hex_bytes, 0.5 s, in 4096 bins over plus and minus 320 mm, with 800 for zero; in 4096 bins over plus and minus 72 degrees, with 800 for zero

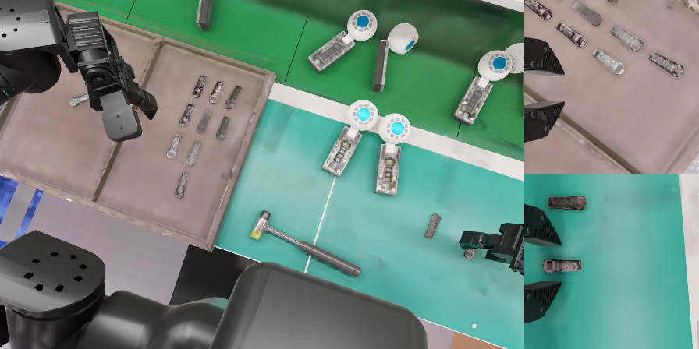R 426 824 -3, 0 100 -1, 92 0 -39, 44. L -260 784 266, 1 100 0, -96 1 -28, 32. Camera 862, -1 98 18, 100 1 0

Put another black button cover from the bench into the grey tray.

800800800800800800968685998810806804162979
